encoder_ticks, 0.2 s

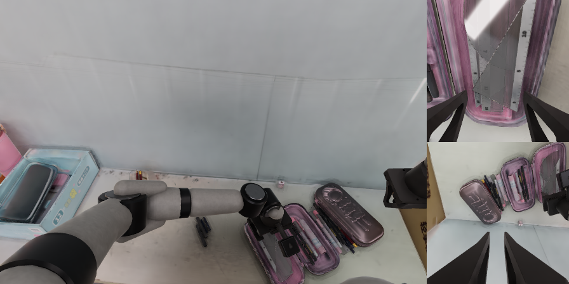R joints -68 107 -54 -120 -68 -71 -13, 289 -377 320, 20 1 -98, -1 100 1, 17. L joints -51 -1 -82 -81 -35 11 -75, 355 -160 45, -1 0 -100, -39 92 0, 68. Camera -4 -13 792, 71 2 -70, 1 -100 -2
1277,3262,1435,681,1274,1238,1903,17,1463,2034,1116,1124,1648,2168,1193,68

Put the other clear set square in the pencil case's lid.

1277,3262,1435,681,1274,1238,1903,17,1463,2031,1116,1127,1644,2164,1199,68
